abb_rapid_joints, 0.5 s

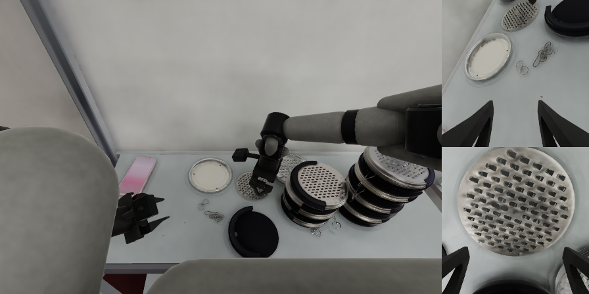R joints -60 18 -84 -72 42 57 -23, 482 -90 39, 0 0 -100, 91 -42 0, 89. L joints -20 91 -68 -117 5 -27 4, 344 199 111, 53 -68 -50, -84 -35 -42, 43. Torso joints 709. Base. Camera 65 63 618, 71 -2 -71, -1 -100 2
T_ROB_R: MoveAbsJ [-60.2,18.0,-83.5,-71.5,41.9,57.1,-22.9], vmax, fine, tool0;
T_ROB_R: g_MoveTo 89.5;
T_ROB_L: MoveAbsJ [-19.6,90.9,-67.8,-117.3,4.9,-26.9,4.2], vmax, fine, tool0;
T_ROB_L: g_MoveTo 42.7;
Set_torso [709.5];
Set_base [0.0,0.0,0.0];

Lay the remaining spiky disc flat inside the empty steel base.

T_ROB_R: MoveAbsJ [-58.5,17.0,-83.4,-69.2,41.5,55.8,-22.8], vmax, fine, tool0;
T_ROB_R: g_MoveTo 90.0;
T_ROB_L: g_MoveTo 43.8;
